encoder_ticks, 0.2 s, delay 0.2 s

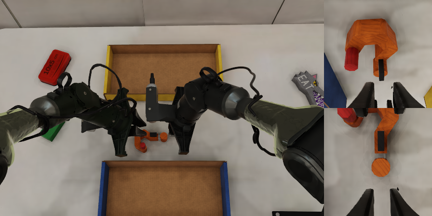R joints 41 112 -69 15 41 -62, 273 -22 67, -1 25 -97, 100 4 0, 13. L joints -26 105 -52 -51 36 -76, 272 62 81, 2 -53 -85, 100 2 2, 17. Camera -9 -11 857, 40 2 -92, 0 -100 -2
2509,3328,1268,2215,2511,1342,13,1747,3247,1457,1469,2462,1186,17

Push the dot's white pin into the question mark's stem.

2506,3318,1264,2199,2536,1357,14,1754,3228,1457,1486,2483,1162,18
